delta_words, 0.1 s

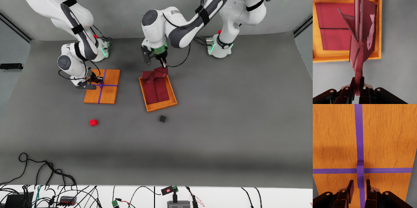R -465 863 495, 2 97 23, -100 0 6, 26. L 26 712 517, 19 98 8, -23 -3 97, 12. Camera 941, -4 94 34, 100 4 0

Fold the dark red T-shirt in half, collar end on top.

R open 1 L right 7 down 39 near 55 tipaway 5 cw 2 tipleft 1 close 12
